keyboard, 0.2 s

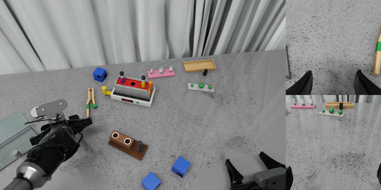R 307 602 214, -19 25 95, 98 -3 20, 100. L -257 579 325, -36 66 66, 89 5 45, 51. Camera 657, 0 80 60, 100 0 0

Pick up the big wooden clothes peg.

L> d16 f8 w18 k1 e4
